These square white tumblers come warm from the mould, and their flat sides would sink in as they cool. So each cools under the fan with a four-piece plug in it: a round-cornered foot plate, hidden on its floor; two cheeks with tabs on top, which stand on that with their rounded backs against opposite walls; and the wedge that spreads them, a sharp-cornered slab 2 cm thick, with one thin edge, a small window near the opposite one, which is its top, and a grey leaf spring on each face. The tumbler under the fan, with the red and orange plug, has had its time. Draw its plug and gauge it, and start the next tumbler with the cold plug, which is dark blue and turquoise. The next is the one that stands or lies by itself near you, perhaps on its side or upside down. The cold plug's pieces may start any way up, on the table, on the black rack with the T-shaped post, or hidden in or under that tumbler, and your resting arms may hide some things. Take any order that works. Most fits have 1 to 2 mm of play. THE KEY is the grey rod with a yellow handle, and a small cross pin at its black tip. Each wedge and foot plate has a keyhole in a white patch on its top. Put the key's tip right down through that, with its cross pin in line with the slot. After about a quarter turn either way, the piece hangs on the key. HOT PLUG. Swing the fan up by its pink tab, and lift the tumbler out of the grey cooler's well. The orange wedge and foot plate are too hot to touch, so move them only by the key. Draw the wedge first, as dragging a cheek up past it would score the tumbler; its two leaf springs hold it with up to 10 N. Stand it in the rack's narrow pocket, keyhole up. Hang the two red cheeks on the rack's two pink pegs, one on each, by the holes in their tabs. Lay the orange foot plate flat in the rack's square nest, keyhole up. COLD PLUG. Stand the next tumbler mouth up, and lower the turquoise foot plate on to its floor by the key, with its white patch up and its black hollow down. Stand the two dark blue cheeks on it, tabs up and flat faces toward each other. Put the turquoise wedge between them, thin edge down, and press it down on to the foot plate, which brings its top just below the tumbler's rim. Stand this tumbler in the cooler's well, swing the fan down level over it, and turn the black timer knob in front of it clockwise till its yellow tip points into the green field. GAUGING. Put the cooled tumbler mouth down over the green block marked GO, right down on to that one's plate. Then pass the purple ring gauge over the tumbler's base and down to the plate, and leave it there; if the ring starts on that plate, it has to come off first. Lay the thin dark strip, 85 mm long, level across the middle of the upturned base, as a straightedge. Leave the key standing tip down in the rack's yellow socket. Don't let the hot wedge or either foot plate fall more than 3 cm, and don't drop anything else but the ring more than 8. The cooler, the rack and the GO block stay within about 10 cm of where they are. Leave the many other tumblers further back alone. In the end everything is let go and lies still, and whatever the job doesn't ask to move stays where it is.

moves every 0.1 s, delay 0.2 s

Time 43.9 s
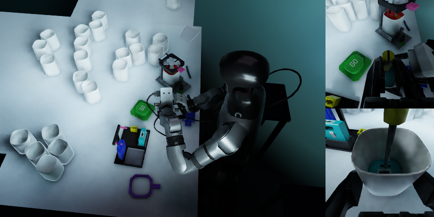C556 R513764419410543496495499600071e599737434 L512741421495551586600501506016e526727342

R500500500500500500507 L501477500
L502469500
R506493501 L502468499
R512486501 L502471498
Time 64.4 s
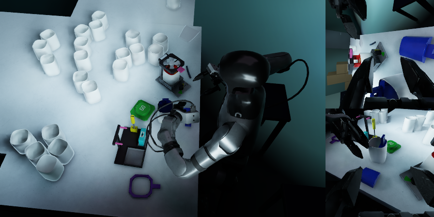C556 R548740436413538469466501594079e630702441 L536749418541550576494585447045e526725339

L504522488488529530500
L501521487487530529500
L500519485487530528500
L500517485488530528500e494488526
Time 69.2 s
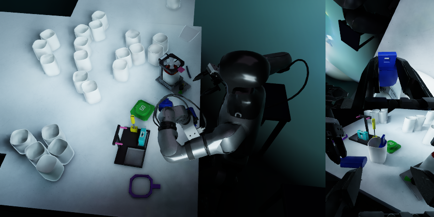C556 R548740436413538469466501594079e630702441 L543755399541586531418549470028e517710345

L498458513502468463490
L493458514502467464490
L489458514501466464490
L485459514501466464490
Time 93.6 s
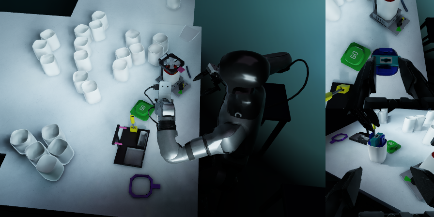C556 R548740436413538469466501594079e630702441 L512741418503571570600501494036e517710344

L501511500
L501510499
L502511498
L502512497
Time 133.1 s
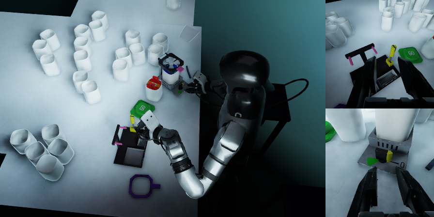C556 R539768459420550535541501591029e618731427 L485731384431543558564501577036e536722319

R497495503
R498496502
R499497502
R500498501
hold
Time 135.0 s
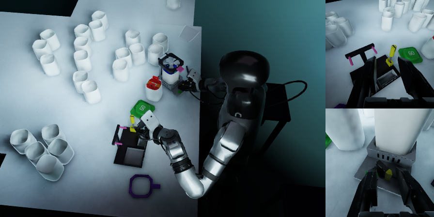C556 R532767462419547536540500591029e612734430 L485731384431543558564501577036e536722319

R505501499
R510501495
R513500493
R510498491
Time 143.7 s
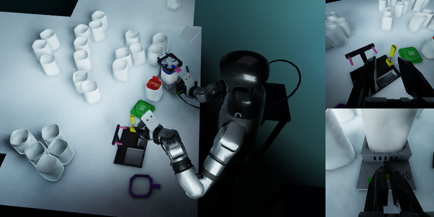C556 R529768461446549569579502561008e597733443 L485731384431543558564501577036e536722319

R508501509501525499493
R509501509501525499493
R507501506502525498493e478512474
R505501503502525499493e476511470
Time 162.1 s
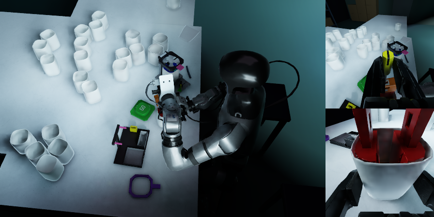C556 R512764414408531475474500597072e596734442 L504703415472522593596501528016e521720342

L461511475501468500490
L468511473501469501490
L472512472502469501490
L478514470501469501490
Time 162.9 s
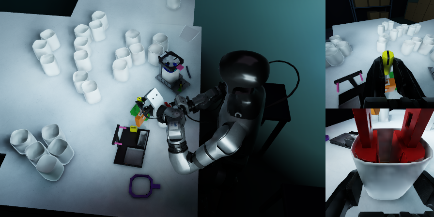C556 R512764414408531475474500597072e596734442 L484715396417523550552499586016e530731342

L504516477500482503490
L504512488500490503490
L502511496500496502490
L501505501
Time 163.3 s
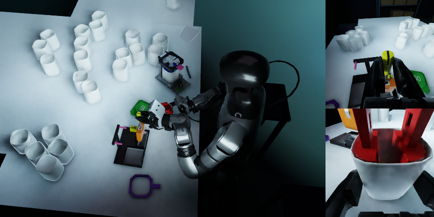C556 R512764414408531475474500597072e596734442 L485723387407524529530500595016e538737341

L500502502
hold
hold
hold
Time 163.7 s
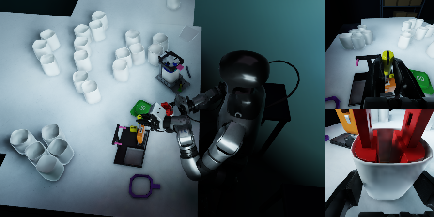C556 R512764414408531475474500597072e596734442 L485725386407523527528499596016e540739339

hold
hold
hold
hold
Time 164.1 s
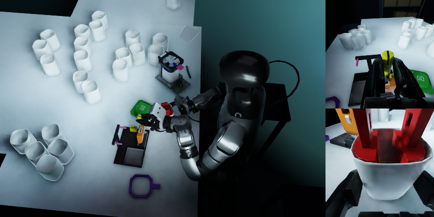C556 R512764414408531475474500597072e596734442 L485725386407522527528500596016e540739339

hold
L500503501500499499490
L500507501499498497490
L500509501500498497490
L500509501
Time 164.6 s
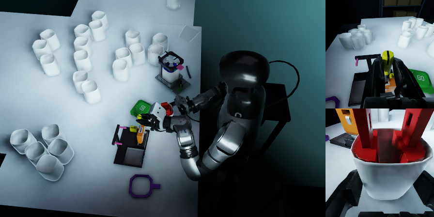C556 R512764414408531475474500597072e596734442 L485726387407523527528500596016e540739339

L500508501
L501508501
L501508501
L501508500
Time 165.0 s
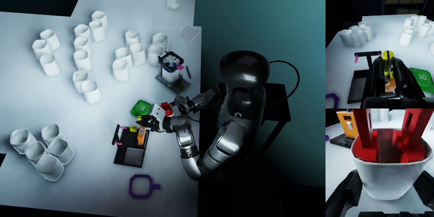C556 R512764414408531475474500597072e596734442 L485729387407525525526500597016e542739340

L500505500
L500503500
hold
hold
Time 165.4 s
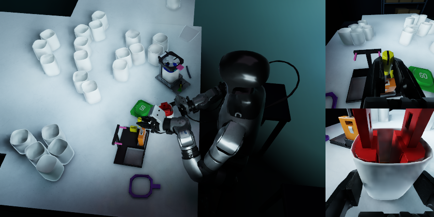C556 R512764414408531475474500597072e596734442 L485731387407525525526500597016e543740339

L501505500
L501510500
L500511500
L500509501
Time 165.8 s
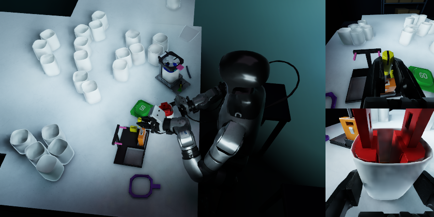C556 R512764414408531475474500597072e596734442 L485733387407525525526499597016e543740338

L500505501
L500503500
hold
hold
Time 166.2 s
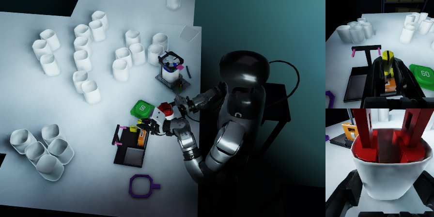C556 R512764414408531475474500597072e596734442 L485735387407525525526500597016e545740337

hold
hold
L501502500499504500490
L501504501499508500490
L501502501499516500490
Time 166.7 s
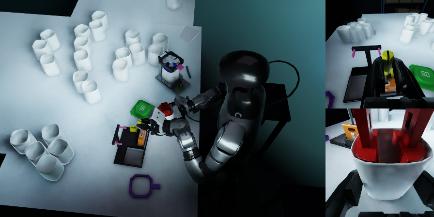C556 R512764414408531475474500597072e596734442 L485735387407525526527500596016e545740336

L501500502501522499490
L502500502501526499490
L502500503501526499490
L501500502501526499490
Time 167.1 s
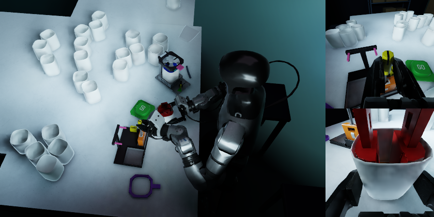C556 R512764414408531475474500597072e596734442 L485736388415525547549502587016e545736327

L501500502501526498490
L501500501501526498490
L501500500501526498490
L500500499501525499490
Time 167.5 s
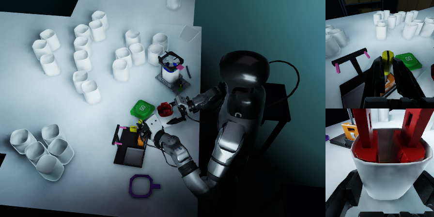C556 R512764414408531475474500597072e596734442 L486736389432525569572502570016e544730320

L500500499500525499490
L501500498500526499490
L501500498500526499490
L501501497501526499490
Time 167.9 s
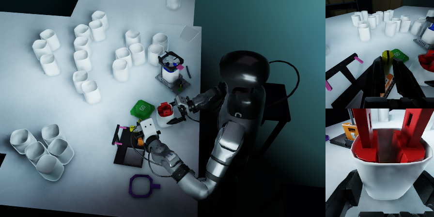C556 R512764414408531475474500597072e596734442 L487736390462525589592501539016e539725318

L501501497500526498490
L501501497500525498490
L502501497500525498490
L501501496501520499490
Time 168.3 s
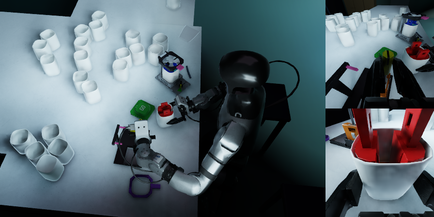C556 R512764414408531475474500597072e596734442 L487736390489526596599501511016e534723322

L501501496501516499490
L500501497501508499490
L499501498500503498490
L498500498
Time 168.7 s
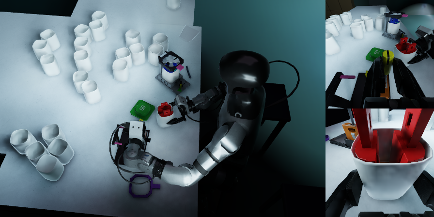C556 R512764414408531475474500597072e596734442 L488736390513525596599502486016e527721329

L498499499
L498499499
L498499499
L498499499
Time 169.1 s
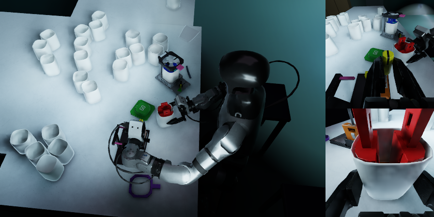C556 R512764414408531475474500597072e596734442 L489736390515525596599502484016e526721330

L498499499
hold
hold
L500490499
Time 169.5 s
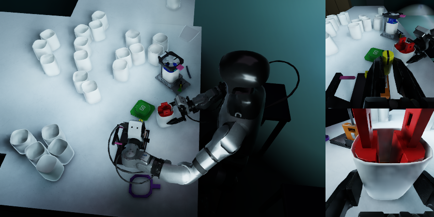C556 R512764414408531475474500597072e596734442 L488736390515525596599500485016e526721330

L499480499
L500481501
L499484503503500503490
L499489503503500503490
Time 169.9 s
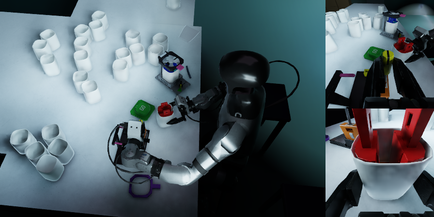C556 R512764414408531475474500597072e596734442 L488734389515527595599497485016e526720329

L498490501503500503490
L498491501503500503490
L498492501503500503490
L499493501
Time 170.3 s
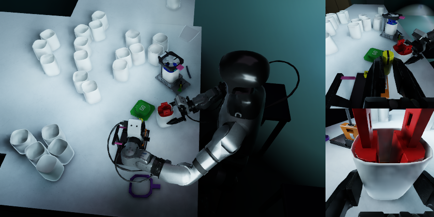C556 R512764414408531475474500597072e596734442 L489733389515527595599498485016e526719329

L499495501
L500497501
hold
hold
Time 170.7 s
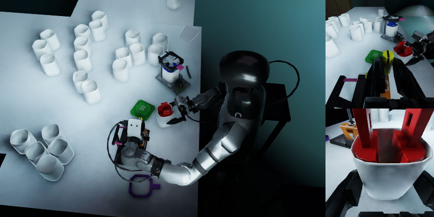C556 R512764414408531475474500597072e596734442 L488731390514525596599500485016e526719328

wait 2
L500498500
L500496500
L496491504500490499490
L492488507500479499490
L491490511500468499490
L489492514500462500490
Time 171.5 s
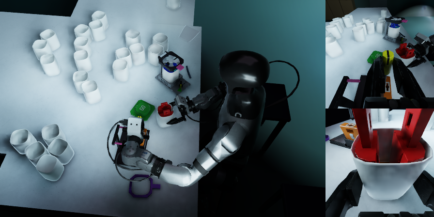C556 R512764414408531475474500597072e596734442 L487729390507525597600501492016e527719327

L488496514500459500490
L487499512500457500490
L488504510500457500490
L488507508499457500490
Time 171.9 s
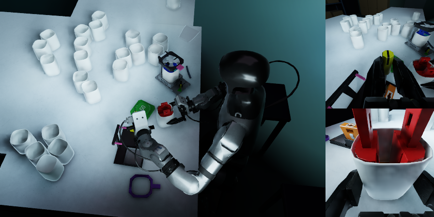C556 R512764414408531475474500597072e596734442 L482727394464525590593500538016e533722323

L487510506498456500490e504535549
L489513507497457499490e506533560
L489518505496459500490
L489521502495460500490
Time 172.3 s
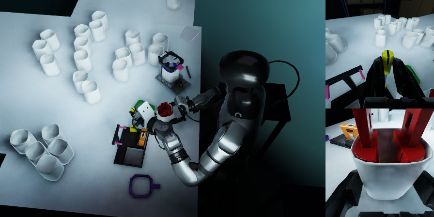C556 R512764414408531475474500597072e596734442 L478729399424525560561496579016e535732334

L492523503496469501490
L496518504496478502490
L499515502496489502490
L502513505498496502490
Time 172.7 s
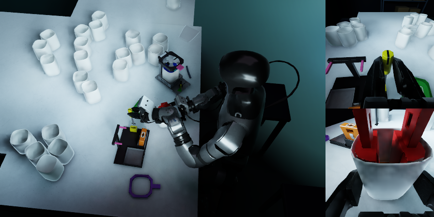C556 R512764414408531475474500597072e596734442 L474735399406528522522497598016e538739352

L503508505
L504505506
L505501507
L505501507
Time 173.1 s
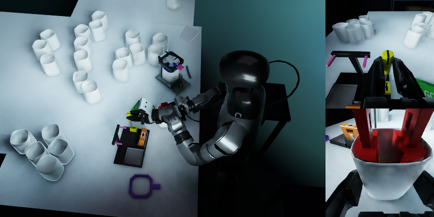C556 R512764414408531475474500597072e596734442 L473739398405527512513499599016e539739355

L505501507
L505501507
L504500505
L503500503
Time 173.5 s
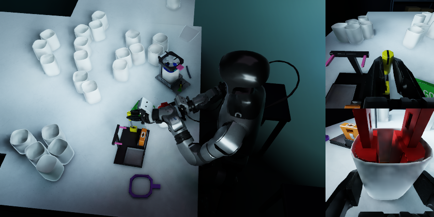C556 R512764414408531475474500597072e596734442 L473739399405527513514500599016e540739355

L502500502
hold
hold
hold
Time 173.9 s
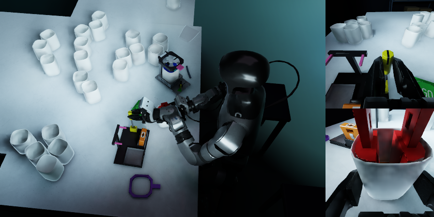C556 R512764414408531475474500597072e596734442 L474740400405526514515500599016e540740355

L502503500
L503506500
L502507500
L501507500
L500508500
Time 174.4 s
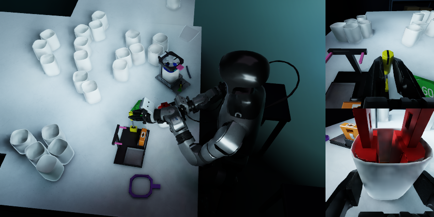C556 R512764414408531475474500597072e596734442 L475741400405526514515501599016e541740355

L500508500
L499505500
L499504499
L500503499
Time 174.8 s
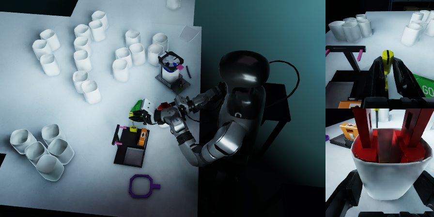C556 R512764414408531475474500597072e596734442 L475743400404526514515500599016e542740354

L500503499
L500503499
L500503499
L500503499
L500503499
L500503499
L500502499
L501502499
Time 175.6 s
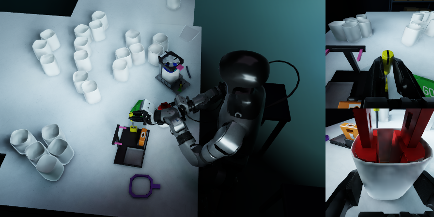C556 R512764414408531475474500597072e596734442 L475743400404525514515500599016e542740354

L501502500
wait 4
L500500500
L500498501
L500499500500494500490
L499500498500486500490
L499501500500502500490
L499499502501522501490
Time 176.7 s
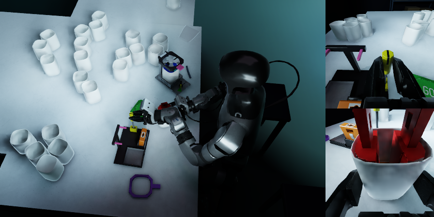C556 R512764414408531475474500597072e596734442 L475743400404526511511500599016e542740354

L498492502502515503490
L499490501503496503490
L498492502503490503490
L498494503503495503490
